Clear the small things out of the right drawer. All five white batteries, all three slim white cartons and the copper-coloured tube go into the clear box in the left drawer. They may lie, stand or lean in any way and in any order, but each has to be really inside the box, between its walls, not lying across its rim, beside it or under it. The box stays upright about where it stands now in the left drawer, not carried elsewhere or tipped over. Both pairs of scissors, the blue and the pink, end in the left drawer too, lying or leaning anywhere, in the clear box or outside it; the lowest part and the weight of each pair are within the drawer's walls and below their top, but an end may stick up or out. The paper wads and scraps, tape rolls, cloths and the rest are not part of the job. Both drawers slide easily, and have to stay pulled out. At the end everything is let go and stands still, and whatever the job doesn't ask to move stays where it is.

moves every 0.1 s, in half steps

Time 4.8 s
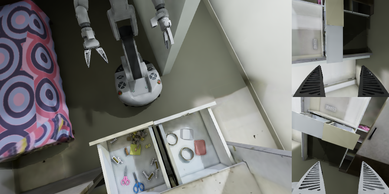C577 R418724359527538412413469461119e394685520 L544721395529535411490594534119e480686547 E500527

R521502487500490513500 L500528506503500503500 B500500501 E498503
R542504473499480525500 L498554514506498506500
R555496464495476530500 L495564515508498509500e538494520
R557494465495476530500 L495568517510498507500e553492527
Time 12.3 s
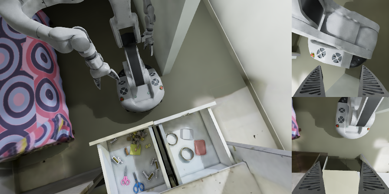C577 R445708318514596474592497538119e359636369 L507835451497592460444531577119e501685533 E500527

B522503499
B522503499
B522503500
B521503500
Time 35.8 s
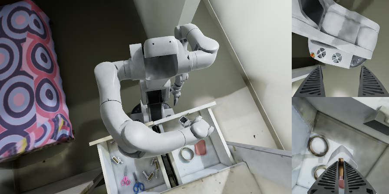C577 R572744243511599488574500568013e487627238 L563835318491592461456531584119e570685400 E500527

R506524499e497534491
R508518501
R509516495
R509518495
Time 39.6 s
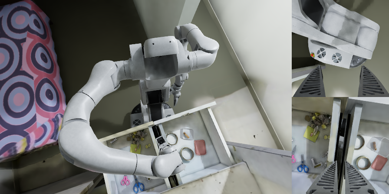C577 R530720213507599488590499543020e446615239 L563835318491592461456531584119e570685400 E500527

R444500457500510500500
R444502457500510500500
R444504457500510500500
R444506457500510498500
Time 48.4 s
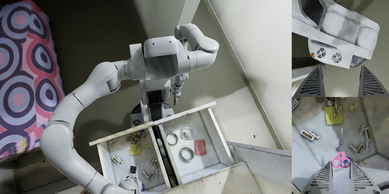C577 R484733173501598480599496487055e422635244 L563835318491592461456531584119e570685400 E500527

R561434523497516495490
R554448518497516495490
R558460519497516495490e523454495
R562466520497516495490e531450493
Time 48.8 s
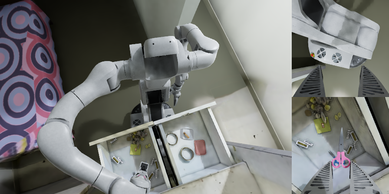C577 R498722180503598480596492474055e426627243 L563835318491592461456531584119e570685400 E500527

R565472514497516495490
R566484516499516496490
R570490519499516496490
R570498521499516496490e551472485
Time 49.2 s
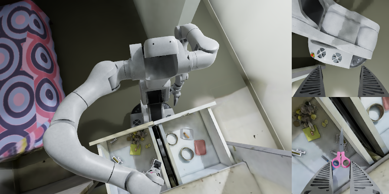C577 R511719184504598479592488463055e433622240 L563835318491592461456531584119e570685400 E500527

R568502520499516496490e554470488
R567498514496514497490
R568500516497516495490
R572502519499516496490
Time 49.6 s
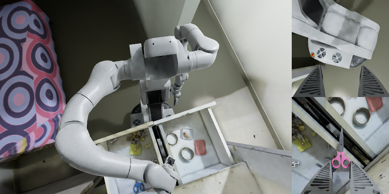C577 R525718188504597477587485453055e444619238 L563835318491592461456531584119e570685400 E500527

R570504521499516496490
R570502519499516496490
R570504519499516496490e566494494
R572504519499516494490e567496496
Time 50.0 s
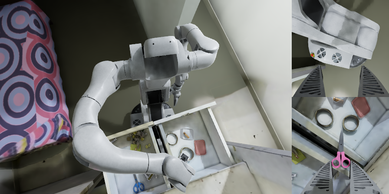C577 R539719192505597477581483443054e457619235 L563835318491592461456531584119e570685400 E500527

R570500517499516496490
R570500517499516496490
R570508517499516496490
R570514517499516494490
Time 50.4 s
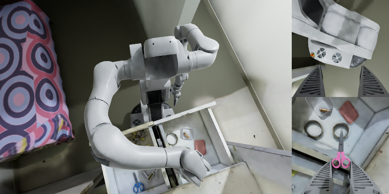C577 R553719196505597475573479435054e470621235 L563835318491592461456531584119e570685400 E500527

R563530512499516494490
R556544506501516496490
R541560498501516496490
R529568492501516494490
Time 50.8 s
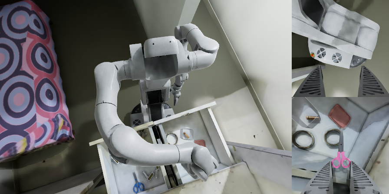C577 R563728195506596474565477427054e480629235 L563835318491592461456531584119e570685400 E500527

R516572488501518494490
R510572487501518494490
R506574487501516494490
R506574487501516494490
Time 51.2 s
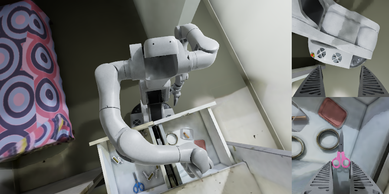C577 R565741192507596473555474421054e483640235 L563835318491592461456531584119e570685400 E500527

R503546492502510498490
R503542494502506498490
R503546490500506498490e506548503
R500548490e505548505
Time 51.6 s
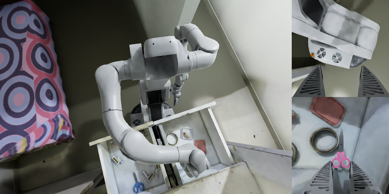C577 R566750190508596474551474418054e485648235 L563835318491592461456531584119e570685400 E500527

R501530496
R501522494
R503522490
R502524490
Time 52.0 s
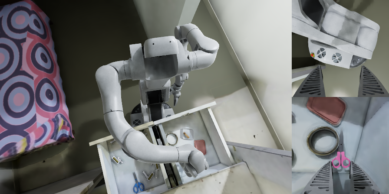C577 R566755190507596475550474417054e486652236 L563835318491592461456531584119e570685400 E500527

R501520492
R499516492
R499514492
R499514492
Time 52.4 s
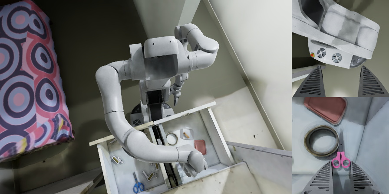C577 R566757189507596475550474417054e486654236 L563835318491592461456531584119e570685400 E500527

R501514492
R501512492
R501510494
R499506494
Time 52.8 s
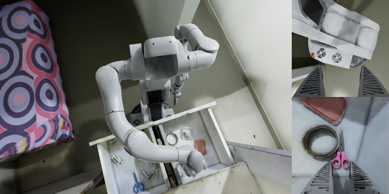C577 R566759189507596475550474417054e487656237 L563835318491592461456531584119e570685400 E500527

R499504494
R499502494
R499502496
R499502496
R499502496
hold
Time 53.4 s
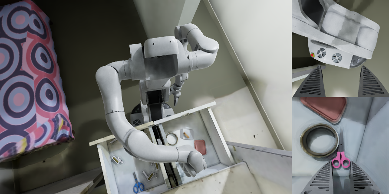C577 R566759188507596474550474417054e487656237 L563835318491592461456531584119e570685400 E500527

hold
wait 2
R500498500500500500514
R500496500500500500509
R496452512500496500508
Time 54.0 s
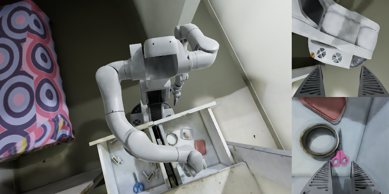C577 R566758188507596474551474418061e486654236 L563835318491592461456531584119e570685400 E500527

R492410525500492502500
R490384527499482506500
R488378526501472508500
R485376522501468508500
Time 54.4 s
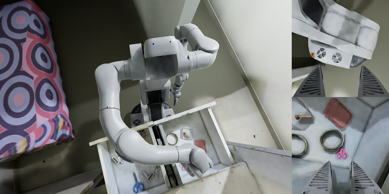C577 R564738195507597477564478426061e481639234 L563835318491592461456531584119e570685400 E500527

R478378515499468508500e454414497
R462390508499466508500e439422499
R451400505499466506500
R442424493499468506500
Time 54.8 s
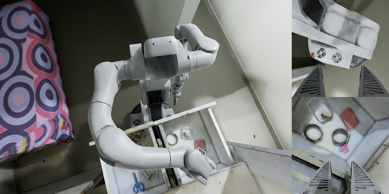C577 R556718197507597478581482444061e470624234 L563835318491592461456531584119e570685400 E500527

R439446489501468506500
R435464486501468508500
R434472482501468508500e439458513
R432484480501466506500e443464516
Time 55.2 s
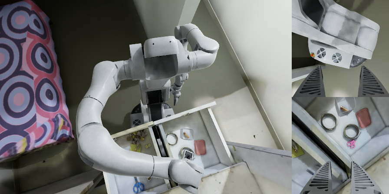C577 R544714195505598480592487462061e459618235 L563835318491592461456531584119e570685400 E500527

R439482478501466504500
R437492476501468504500
R433502476501468506500
R433512476501468506500e462496508
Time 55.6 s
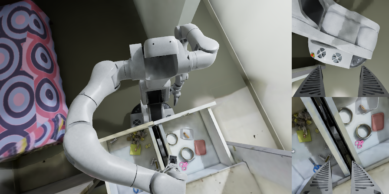C577 R530714190506598483599492489061e448617237 L563835318491592461456531584119e570685400 E500527

R437518476501468506500e471498508
R445516473501466504500
R445524477501466504500
R444538479503468505500
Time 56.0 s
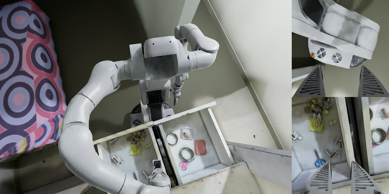C577 R519717185506599484599496511061e444619237 L563835318491592461456531584119e570685400 E500527

R450544482503468505500
R452550483503468505500
R456552485503466505500
R462552486503466505500
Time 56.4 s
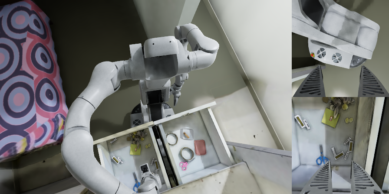C577 R508728180505599487593500538061e442627236 L563835318491592461456531584119e570685400 E500527

R465554489503468505500
R481534495504482503500
R484532498504484501500
R485532490502480500500
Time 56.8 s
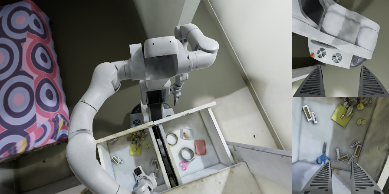C577 R503736177505599489585502553061e443634234 L563835318491592461456531584119e570685400 E500527

R483536495504480501500
R492522501502490500500
R497520504502494500500
R500518498e504496499
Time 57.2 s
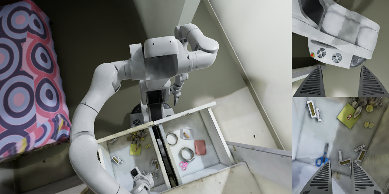C577 R501742177505599491581502559061e444638233 L563835318491592461456531584119e570685400 E500527

R500518498500496500500e506490499
R504508488498496500500
R505506493
R501508496500496500500
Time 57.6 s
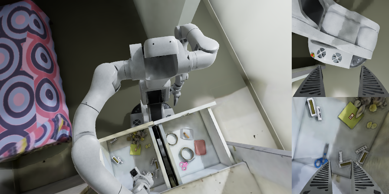C577 R500744176505599491579502561061e445638233 L563835318491592461456531584119e570685400 E500527

R502510498
R504508499e502486500
R504508499498498498500e502482500
R510496489
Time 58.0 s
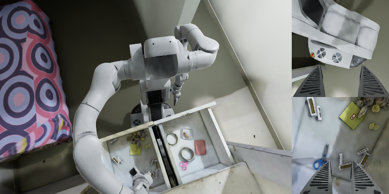C577 R500747176505600492578502563061e445637233 L563835318491592461456531584119e570685400 E500527

R507494493
R503496494
R503496494
R503496494
R503496494
R503498496
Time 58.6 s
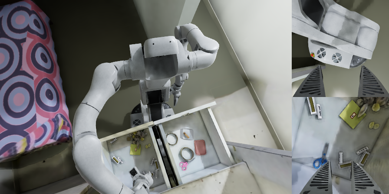C577 R500747176505599491578502563061e445637233 L563835318491592461456531584119e570685400 E500527

hold
hold
hold
hold
R503524496502502500469
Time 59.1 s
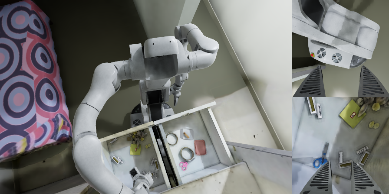C577 R500747175505599491578502563053e445637233 L563835318491592461456531584119e570685400 E500527

R505546495502506500469
R504540499502504500486
R504536503
R504536501
